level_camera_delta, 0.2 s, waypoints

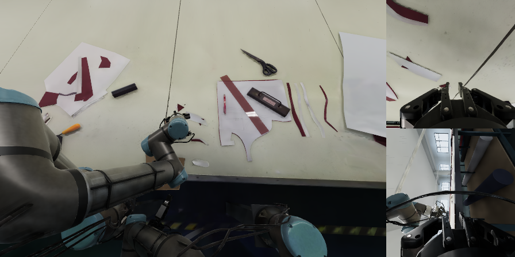R -123 786 -22, 42 0 91, 0 100 0, 32. L -103 745 394, -15 79 60, -97 0 -24, 29. Camera 794, -1 92 39, 100 1 0

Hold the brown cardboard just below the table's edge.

R500503544500500499501 L505514595500483500499
